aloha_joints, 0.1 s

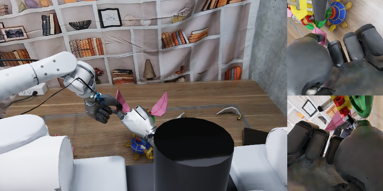R joints -63 -27 -41 -116 -114 -14 -6, 480 72 198, 83 18 -52, -40 -45 -80, 17, tips -30 -158 225, -27 -181 225, -7 -148 128, 12 -151 122, 32 -151 116. L joints -23 59 84 -110 -114 58 44, 536 91 194, 0 -82 -57, 27 55 -79, 2, tips -34 162 223, -36 170 224, -12 147 136, 10 150 133, 29 151 125. Camera -204 71 813, 80 -8 -59, -10 -99 0
[-0.397, 1.029, 1.471, -1.917, -1.982, 1.005, 0.764, 0.02, -0.034, 0.162, 0.223, -0.036, 0.170, 0.224, -0.012, 0.147, 0.136, 0.010, 0.150, 0.133, 0.029, 0.151, 0.125, -1.098, -0.474, -0.715, -2.032, -1.984, -0.241, -0.107, 0.18, -0.030, -0.158, 0.225, -0.027, -0.181, 0.225, -0.007, -0.148, 0.128, 0.012, -0.151, 0.122, 0.032, -0.151, 0.116]

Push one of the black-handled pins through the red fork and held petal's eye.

[-0.397, 1.029, 1.471, -1.917, -1.982, 1.005, 0.764, 0.00, -0.034, 0.161, 0.224, -0.036, 0.170, 0.224, -0.012, 0.147, 0.136, 0.010, 0.149, 0.133, 0.029, 0.151, 0.125, -1.108, -0.474, -0.721, -2.048, -1.989, -0.241, -0.099, 0.19, -0.030, -0.159, 0.224, -0.026, -0.180, 0.225, -0.007, -0.148, 0.128, 0.012, -0.151, 0.122, 0.032, -0.151, 0.116]
